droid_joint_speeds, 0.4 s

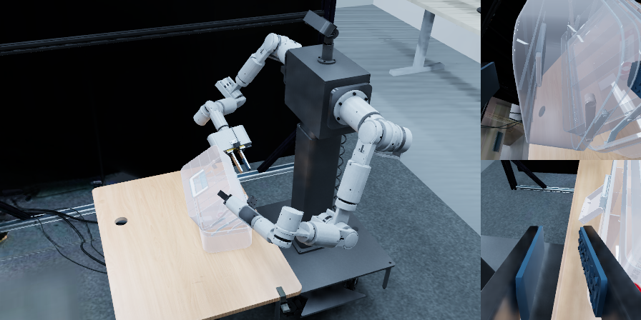R joints -64 68 54 -96 88 74 -63, 305 -31 139, -15 87 -47, 99 16 -2, 24. L joints -113 -76 84 -95 -88 94 112, 459 256 231, 14 -96 -24, -65 9 -75, 93. Camera 869 1474 1279, -28 -78 -56, -94 34 0

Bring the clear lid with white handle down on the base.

[0.03, -0.07, -0.01, -0.03, 0.09, 0.01, 0.01, 0.76, 0.10, -0.02, -0.11, 0.20, -0.15, 0.07, 0.54, 0.01]
